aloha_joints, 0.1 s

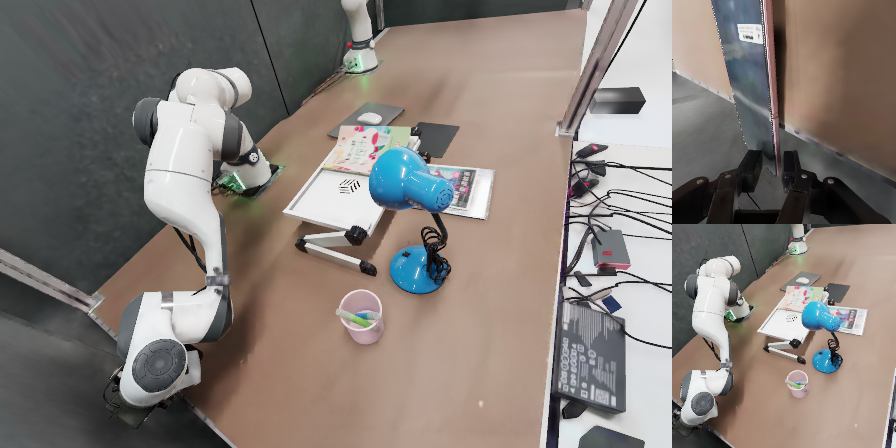R joints -38 71 -34 -64 -14 120 -142, 226 -721 9, -65 -31 -69, 73 0 -68, 21. Camera 826 -547 642, -46 51 -73, 86 47 -21
[-0.667, 1.234, -0.597, -1.118, -0.242, 2.100, -2.478, 0.34]

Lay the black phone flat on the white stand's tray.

[-0.661, 1.197, -0.600, -1.165, -0.246, 2.115, -2.486, 0.00]
